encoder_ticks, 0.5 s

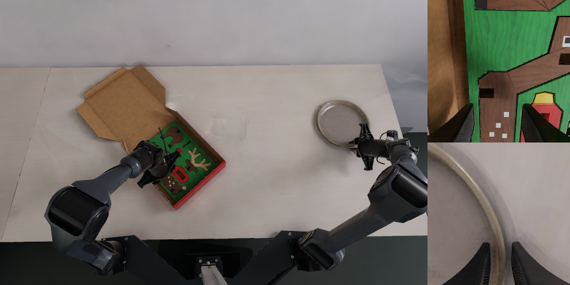R joints -52 118 -69 35 35 11, 356 -543 19, 42 7 -91, -90 -12 -42, 18. L joints -30 104 -52 -3 44 -68, 256 159 40, 0 0 -100, 66 -75 1, 42. Camera 7 -11 956, 37 -1 -93, -2 -100 0
1457,3394,1263,2446,2446,2176,18,1707,3235,1452,2009,2548,1278,42

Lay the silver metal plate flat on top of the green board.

1461,3389,1265,2444,2447,2182,0,1707,3235,1452,2009,2548,1278,41
